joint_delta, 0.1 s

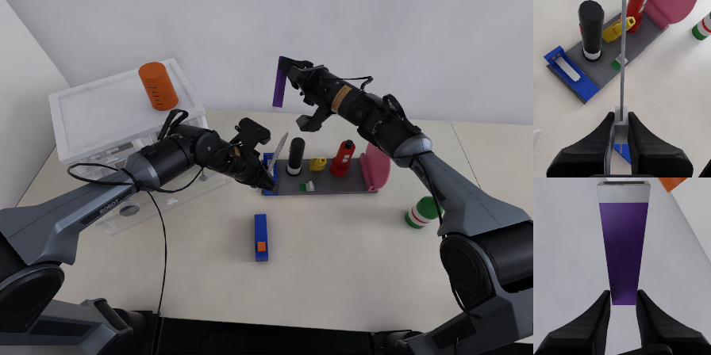R joints 12 104 -87 -69 -30 -76, 489 -20 372, 69 73 -3, -55 55 63, 24. L joints -37 94 -73 -20 45 15, 319 20 207, 29 -48 -83, -64 -74 20, 11. Camera 3 -2 709, 53 3 -85, 7 -100 1

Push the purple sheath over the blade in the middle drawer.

R500500500500499501476 L508512482492474438489
